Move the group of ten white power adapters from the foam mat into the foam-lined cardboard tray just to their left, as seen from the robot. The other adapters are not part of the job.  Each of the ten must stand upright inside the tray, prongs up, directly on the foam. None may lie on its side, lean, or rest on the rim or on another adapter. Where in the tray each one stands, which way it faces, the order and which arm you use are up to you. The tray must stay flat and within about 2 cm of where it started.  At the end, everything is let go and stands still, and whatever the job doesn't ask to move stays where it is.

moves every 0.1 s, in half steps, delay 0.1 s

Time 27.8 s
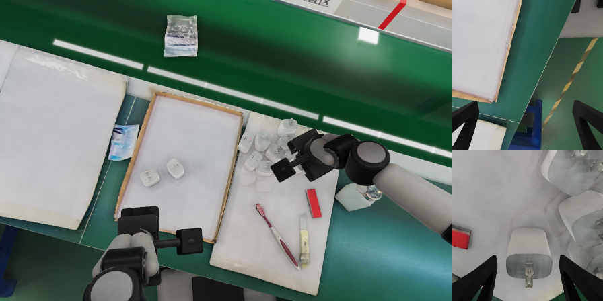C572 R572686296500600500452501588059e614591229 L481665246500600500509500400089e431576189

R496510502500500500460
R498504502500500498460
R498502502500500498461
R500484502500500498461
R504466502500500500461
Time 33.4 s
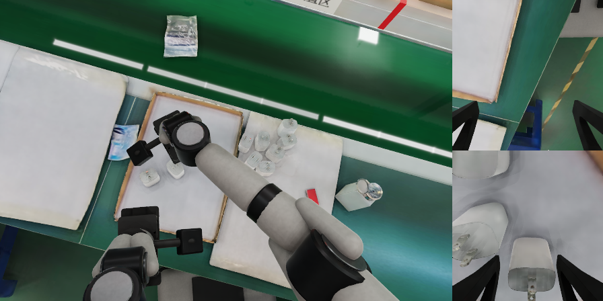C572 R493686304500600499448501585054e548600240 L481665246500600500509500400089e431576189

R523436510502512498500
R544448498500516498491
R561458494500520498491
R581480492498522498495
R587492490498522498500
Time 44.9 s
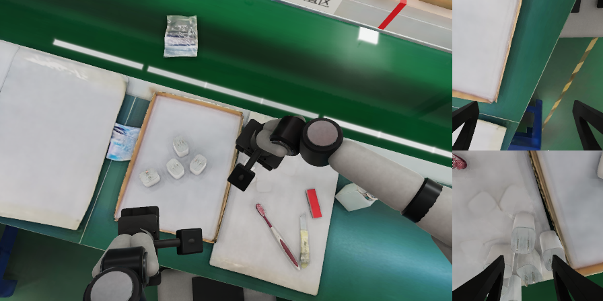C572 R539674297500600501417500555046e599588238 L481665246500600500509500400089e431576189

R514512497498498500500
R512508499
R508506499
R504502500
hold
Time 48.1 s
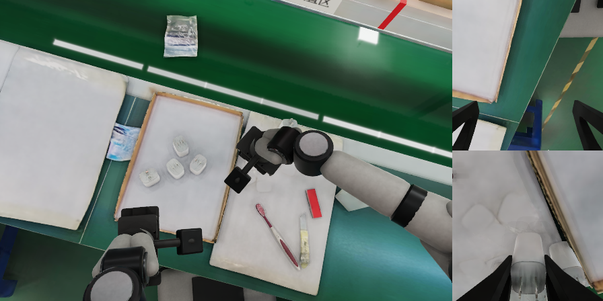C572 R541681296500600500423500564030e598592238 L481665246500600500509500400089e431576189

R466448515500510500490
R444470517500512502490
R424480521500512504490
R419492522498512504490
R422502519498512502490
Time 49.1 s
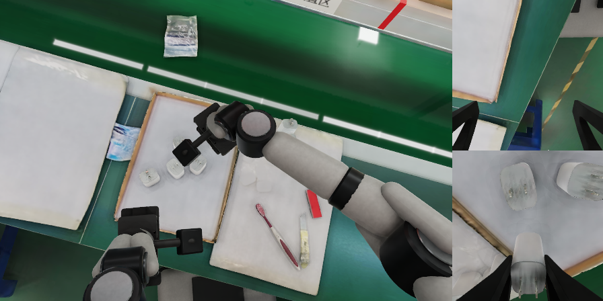C572 R516677306501600501436500577030e576595244 L481665246500600500509500400089e431576189

R457522506500508502490
R472512503
R480512504
R483514504500504502490
R486516503500506502490
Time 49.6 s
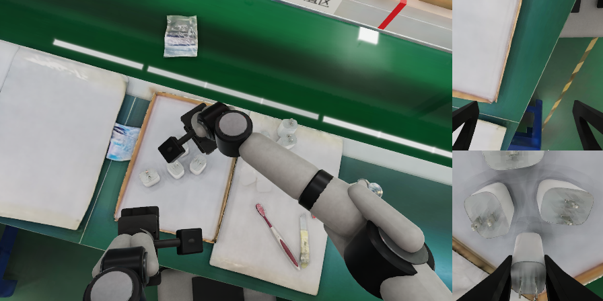C572 R510682307502600500440501580030e567599244 L481665246500600500509500400089e431576189

R486510499
R488506501
R492504503
R494508501
R492508499
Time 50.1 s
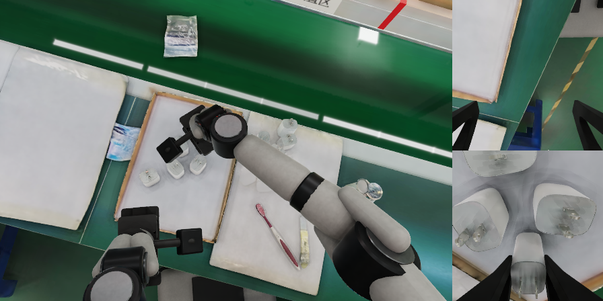C572 R509686308502600500442501581030e563600243 L481665246500600500509500400089e431576189

R492508499
R492506501
R492502501500500502514
R492502499500500502514
R492502499500500502513
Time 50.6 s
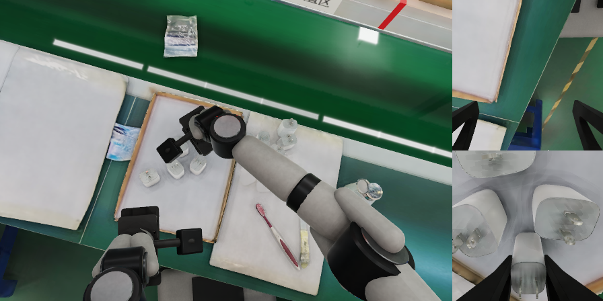C572 R508687308501600500442501581034e562601243 L481665246500600500509500400089e431576189

R494500499
R494496501
R494496499
R494496499
R494496499
R492496499
R494496499
R496498500
R494498499
R496498500
R496498500
hold
hold
R496498500
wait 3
R502484502
R506468503
R510450505500506500500
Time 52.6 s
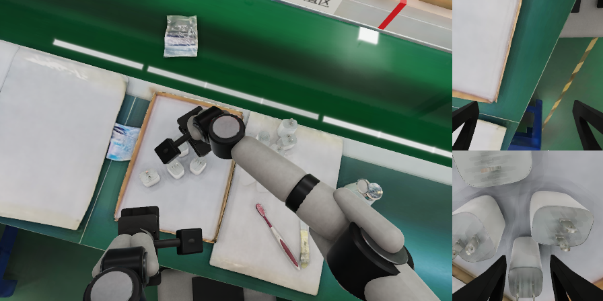C572 R507686308499600501441499581042e563601243 L481665246500600500509500400089e431576189

R522444504498512496500
R540450504498520496516
R552458505500524498516
R574478505500528498510
R582492506498528496500
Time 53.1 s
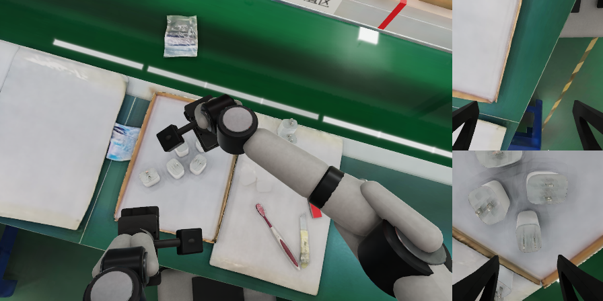C572 R512673309499600501454499589056e571596244 L481665246500600500509500400089e431576189

R582500506498528496500
R574500503500528498500
R572500501500526500500
R574504503498526500500
R572506505498526498500
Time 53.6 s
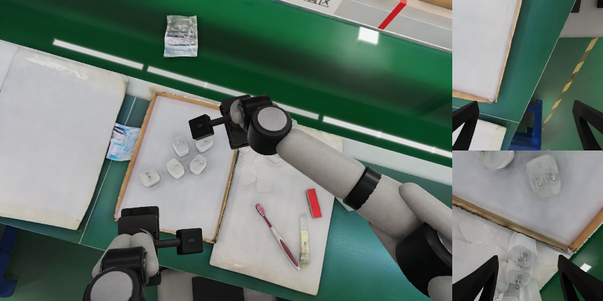C572 R528672309499600500474500596057e583595243 L481665246500600500509500400089e431576189

R560508502500522498500
R536504499500514500500
R530504499498512500500
R528504501498512502500
R528506501500512502500
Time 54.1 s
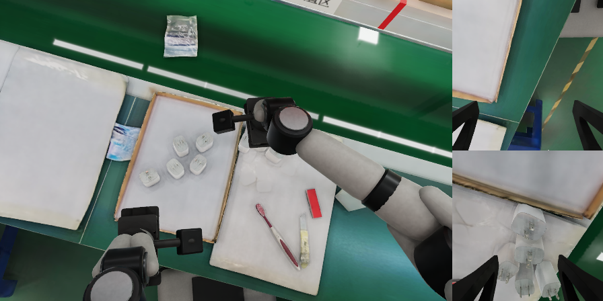C572 R541674310501600500490500600057e589594242 L481665246500600500509500400089e431576189

R520506500500508500500
R514506497498506500500
R514504499498506500500
R516506500500508500500
R516506500500508500500
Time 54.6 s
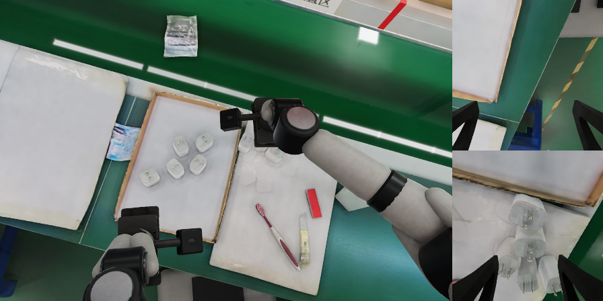C572 R544675310501600500496500600057e591595242 L481665246500600500509500400089e431576189

R516508498498506500500
R510508499498506500500
R510508499
R510506499
R506504499
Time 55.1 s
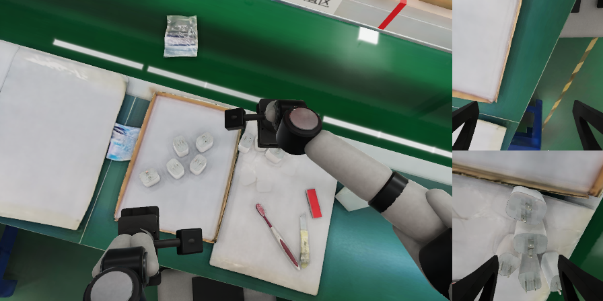C572 R547676310501600500499500600057e591596241 L481665246500600500509500400089e431576189

hold
hold
R504502498
R504502498
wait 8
R500504502500504500500
R498510504
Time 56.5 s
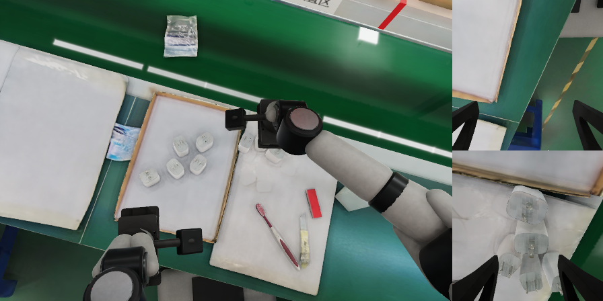C572 R547676310501600499501501600057e591596241 L481665246500600500509500400089e431576189

R496516504500506502500
R486518503502504502500
R490524503502504500500
R492528501
R496520502
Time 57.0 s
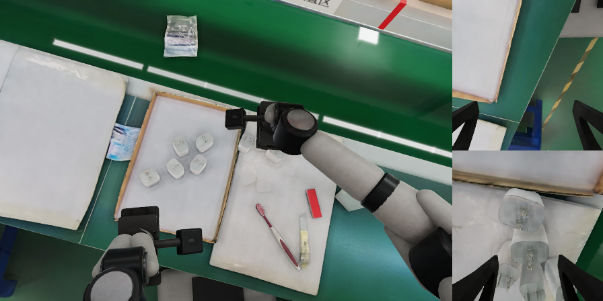C572 R547681311500600499506501600057e590599241 L481665246500600500509500400089e431576189

R496514504
R495512506
R493512505
R494510503
R494508503
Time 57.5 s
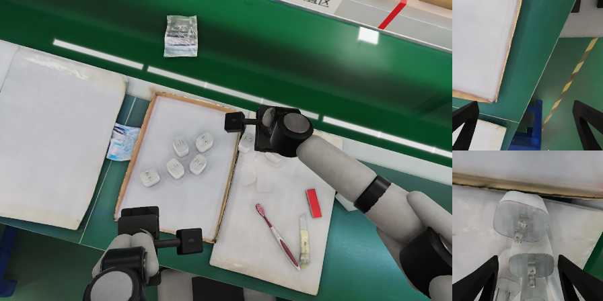C572 R547686310500600499507501600057e588601241 L481665246500600500509500400089e431576189

R493508505
R496510504
R494506503
R494502503502498500460
R493502505502498500460
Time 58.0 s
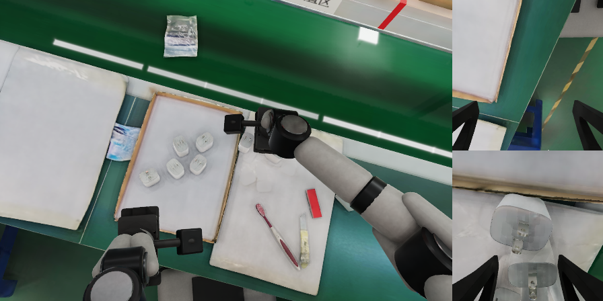C572 R547688310500600499507501600050e587603241 L481665246500600500509500400089e431576189

R496500504500498500460
R496500504500496500461
R496500504502496498461
R496500502502496498461
R496500502
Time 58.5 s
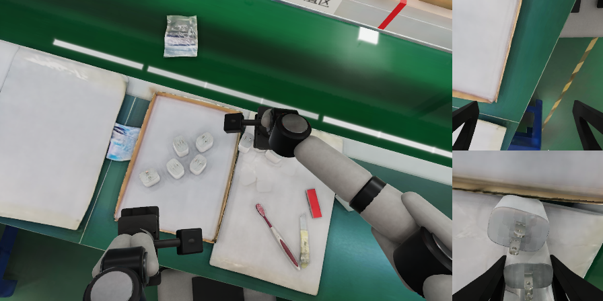C572 R547688311500600499507501600040e587602241 L481665246500600500509500400089e431576189

R496500504
R496500504
R496500502
R496500502
R496500502
R496500502
R496500502
R496500502
R496500502
R499482506
R503464508
R501432508
R503412506
R496420500500488500490
R492434495500476500490
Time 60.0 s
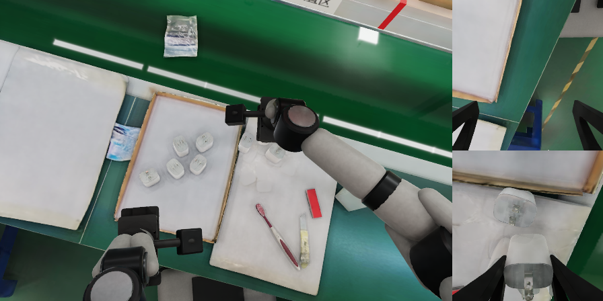C572 R547676313500600501504499600040e590597242 L481665246500600500509500400089e431576189

R482456482498466500490
R472470473498462500490
R463482470498460500490
R461490470498460500490
R463494470500460498490
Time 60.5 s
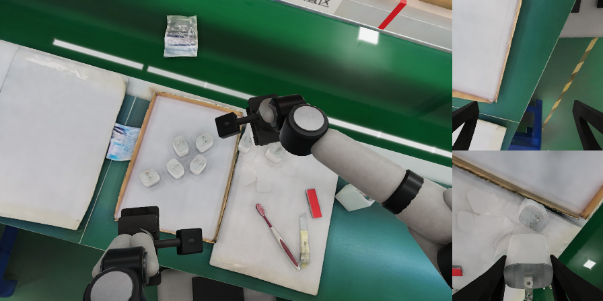C572 R540668308499600500474500597040e594590241 L481665246500600500509500400089e431576189

R465496470500460498490
R463496470500458498490
R464496472500460498490
R463494470500460498490
R461494472500460498490
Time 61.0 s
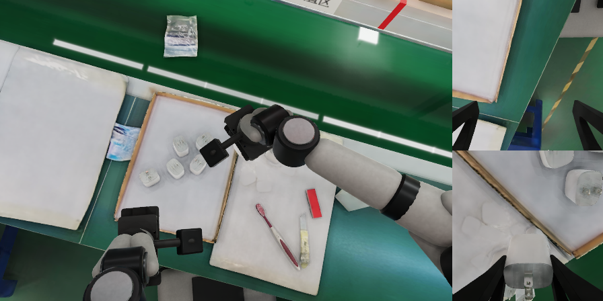C572 R531668300500600500442500582040e594589241 L481665246500600500509500400089e431576189

R455494470500458500490
R455496470500458500490
R459496468500458498490
R459496470500458498490
R459496472502458498490
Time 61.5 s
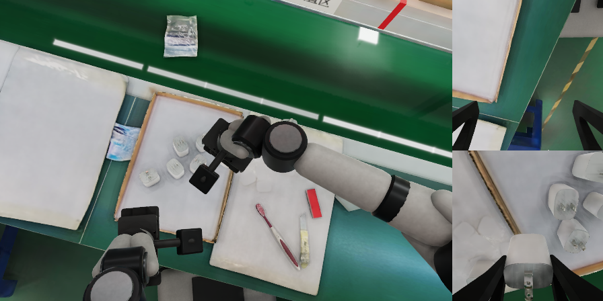C572 R520668293499600500417499556040e591589241 L481665246500600500509500400089e431576189

R461498472502460498490
R463502470500460498490
R461504472500460498490
R462514474502460498490
R464522474502458498490
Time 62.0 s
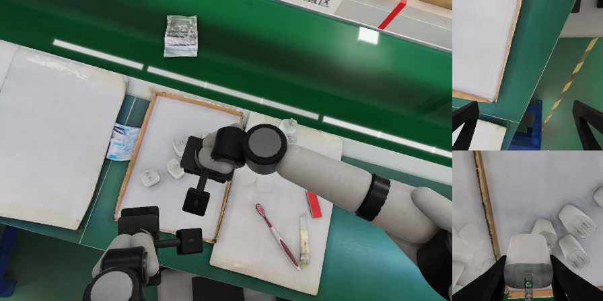C572 R510668286499600500403499523040e585590243 L481665246500600500509500400089e431576189

R470532475500458498490
R470536477500460498490
R474540481500460500490
R477542484498462500490
R487526491498476500490
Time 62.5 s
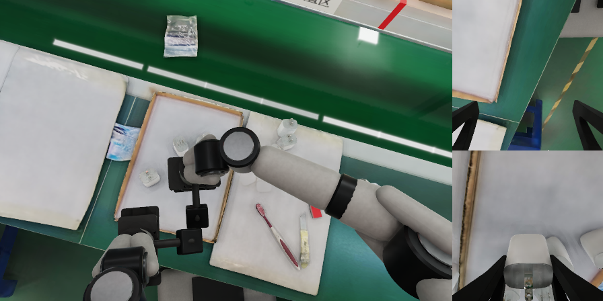C572 R504677281501600501401501487040e577594244 L481665246500600500509500400089e431576189

R491522493500480500490
R490518499502478500490
R492522499502480500490
R492518497500484500490
R494512499500490500490
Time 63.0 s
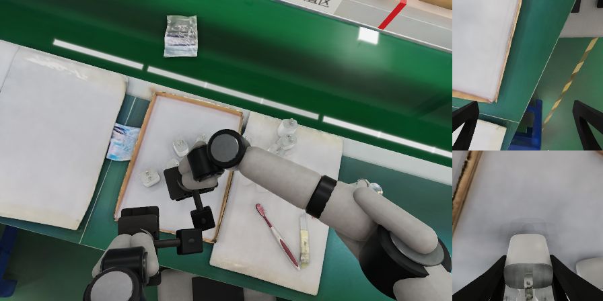C572 R503683280501600501405502470040e571597243 L481665246500600500509500400089e431576189

R494510501
R496508502
R498508502
R498508502500498502490
R498508500
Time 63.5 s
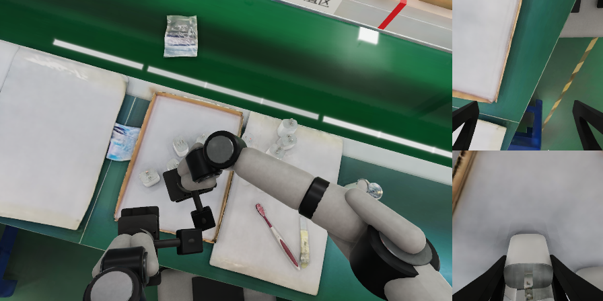C572 R502687280501600501406501466040e568599243 L481665246500600500509500400089e431576189

R498504500500498500521
R498500502500498500521
R498500502500498500519
R500500502502500500505
hold
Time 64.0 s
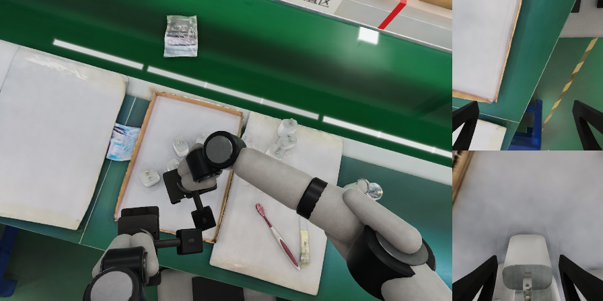C572 R502688280501600500406501465059e568600243 L481665246500600500509500400089e431576189

hold
hold
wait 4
R504484502
R506468505
R505448507500506500500
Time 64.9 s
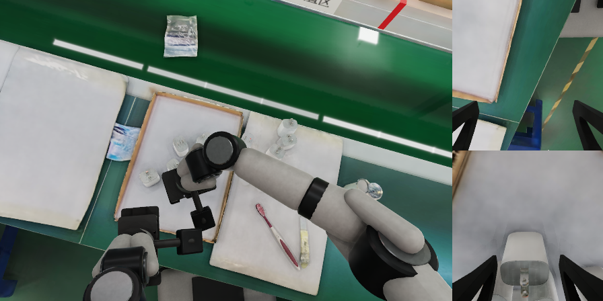C572 R501686280500600501406500465059e569599243 L481665246500600500509500400089e431576189

R507440507502510498500
R524448518504518498488
R539460530506524499488
R556478542504526498493
R560488542504526498500
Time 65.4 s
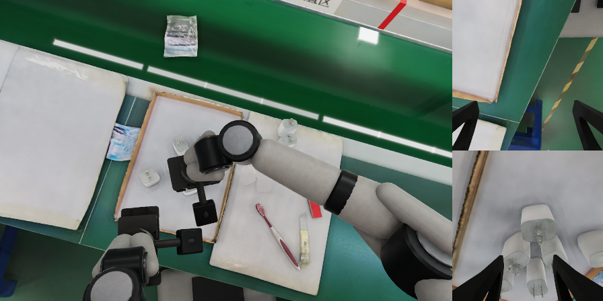C572 R506674285500600505402501478047e577592244 L481665246500600500509500400089e431576189

R554494541506528499500
R550494541506528501500
R550496541504526500500
R552498541504526500500
R550498543506528501500
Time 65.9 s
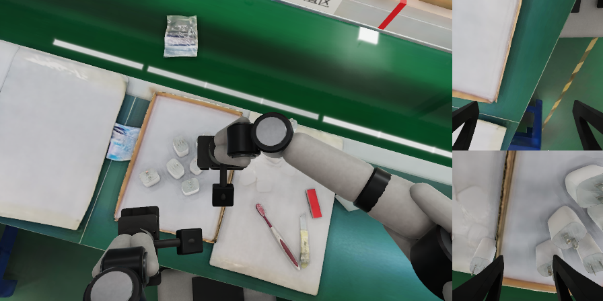C572 R520674295503599510400503501047e585590243 L481665246500600500509500400089e431576189

R550498545506528503500
R546500541504526502500
R539500534504522502500
R526504519500516502500
R521506516500512502500
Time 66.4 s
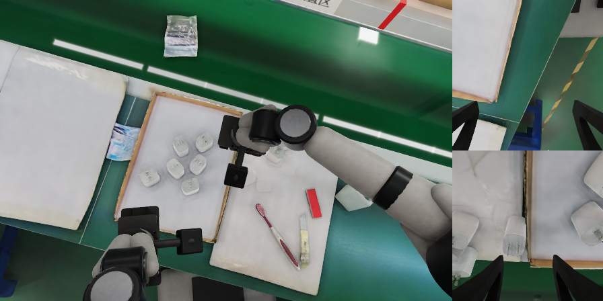C572 R531673305506599515402503520047e589589242 L481665246500600500509500400089e431576189

R519504516500512502500
R519504516502512502500
R511504509500508502500
R509504507500506502500
R507504509500506502500
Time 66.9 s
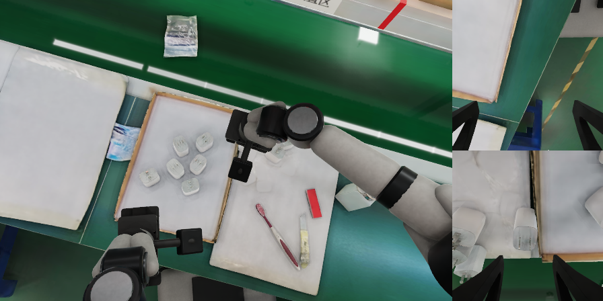C572 R535674308507599516404502529047e590590242 L481665246500600500509500400089e431576189

R509504509500508500500
R509504509500508500500
R505506507
R505510507500506502500
R506510505
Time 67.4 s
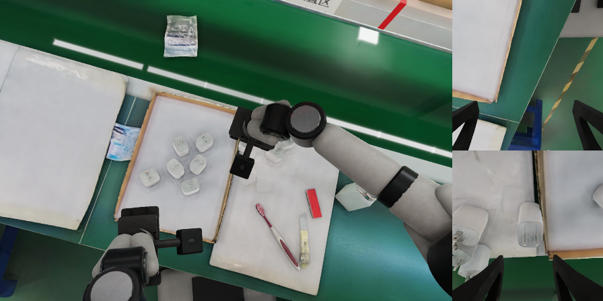C572 R538676310507598516406502534047e590591242 L481665246500600500509500400089e431576189

R500504502
hold
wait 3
R494510501502504500500
R490520501502506500500
R488526497500506500500
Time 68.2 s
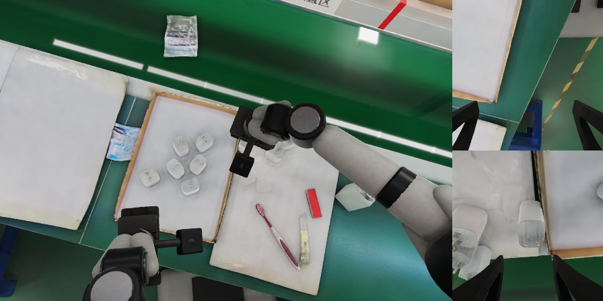C572 R538677311507598517407501537047e590592242 L481665246500600500509500400089e431576189

R488524495498506500500
R494526495
R496528496
R498526498
R498522498
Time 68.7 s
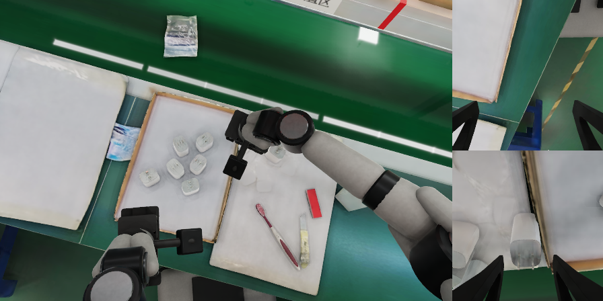C572 R537683311508598516408501540047e588595242 L481665246500600500509500400089e431576189

R496516498
R496512498
R498512500
R498512500
R498514498
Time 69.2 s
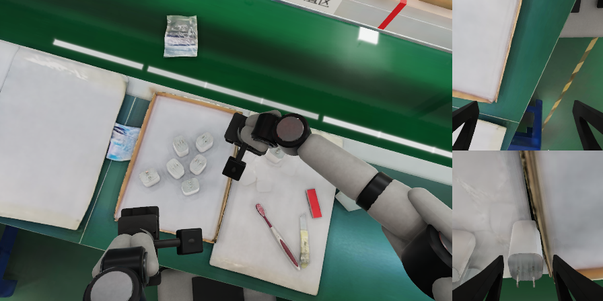C572 R537687311508598516408501540047e586597242 L481665246500600500509500400089e431576189

R496510498
R496504498500498500460
R496500498500498500460
R498500498500498500468
R498500498500498500472
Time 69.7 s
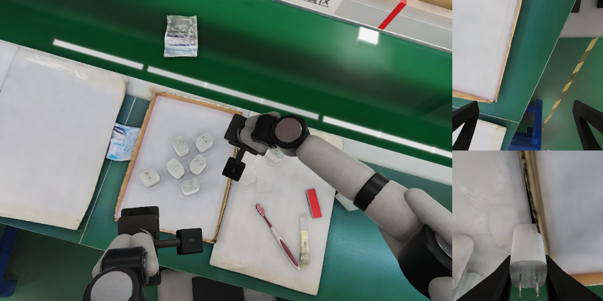C572 R537688311508598516408501540030e586598242 L481665246500600500509500400089e431576189

R498500498500498500472
R496500498500498500472
R496500498
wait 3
R504492498
R510484499
R508474499498502502490
R508470499498508500490
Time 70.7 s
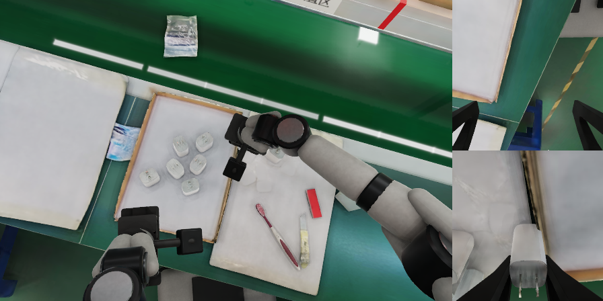C572 R537687311508598517408500539030e587598242 L481665246500600500509500400089e431576189

R496462502498512500490
R482456504500512500490
R467464507500512500490
R457476508500514500490
R449494505498512502490
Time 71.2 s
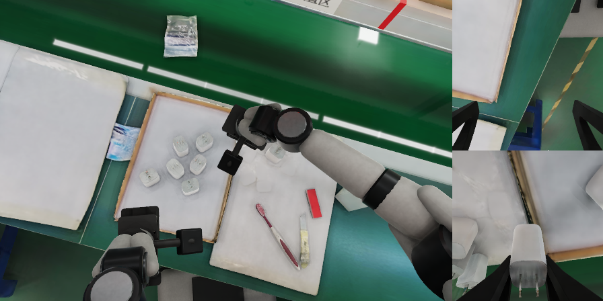C572 R535679312509598517411500546030e588594242 L481665246500600500509500400089e431576189

R451504505498510502490
R465518505498510500490
R474524503498510500490
R486516503498506500490
R494516501498506500490
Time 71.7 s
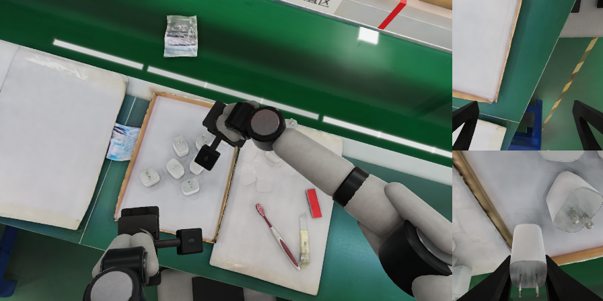C572 R524680313509598515415500553030e577597244 L481665246500600500509500400089e431576189

R498520502500508498490
R496522502500508498490
R496518498
R498512500
R502510502
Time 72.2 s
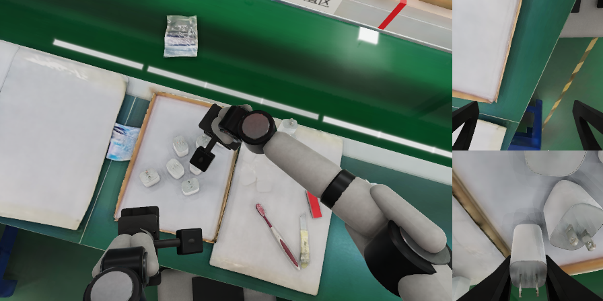C572 R523685313511598514417501555030e574599243 L481665246500600500509500400089e431576189

R502510504
R500512500
R500512500
R500510500
R500506500500502502515
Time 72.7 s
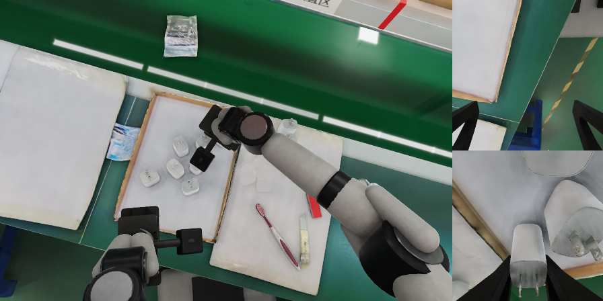C572 R523687313511598515417501556030e573600243 L481665246500600500509500400089e431576189

R500502502500502502515
R502500502498502500514
R502500500
hold
hold
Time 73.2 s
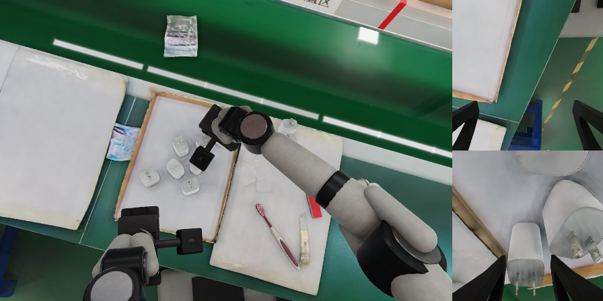C572 R523687314510598515418500557043e572600243 L481665246500600500509500400089e431576189

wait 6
R504484500
R506468503
R508448503500500502500
R514440501500502502500
R537450494496502504515
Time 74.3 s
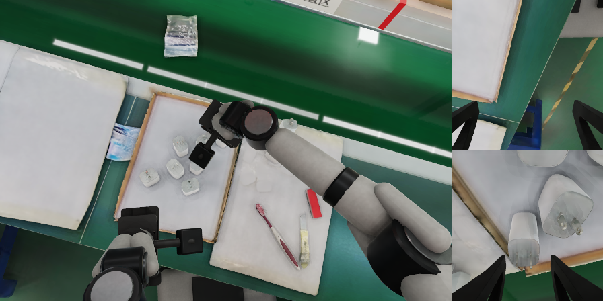C572 R522682314509599514417500556043e575598244 L481665246500600500509500400089e431576189

R555462487494502503515
R574480483492502501509
R576492479492502503500
R573498477492500503500
R571500477492500503500
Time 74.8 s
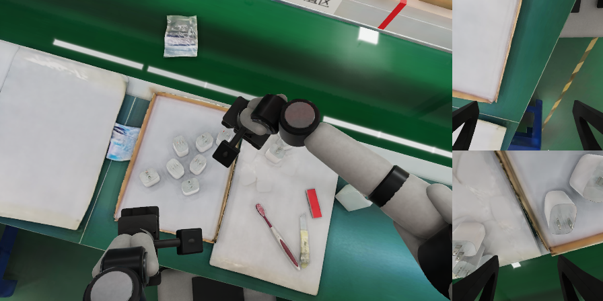C572 R534673311506599509418499558056e589592242 L481665246500600500509500400089e431576189

R566504478493500505500
R554504481495500506500
R538504486
R525506486496500504500
R519508486496500504500
